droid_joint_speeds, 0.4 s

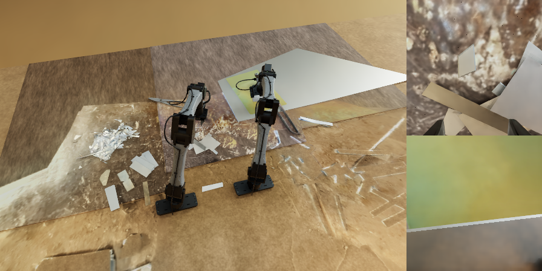R joints -24 145 142 -66 -5 -14, 530 -421 96, 38 -7 -92, -16 -99 1, 77. L joints -27 130 123 -84 0 -5, 390 -1 112, 0 0 -100, -39 -92 0, 38. Camera -450 184 1130, 58 -15 -80, -24 -97 0

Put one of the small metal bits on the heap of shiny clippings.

[0.00, 0.01, 0.00, 0.00, 0.00, 0.00, 0.27, 0.00, 0.00, 0.00, 0.00, 0.00, 0.00, 0.61]
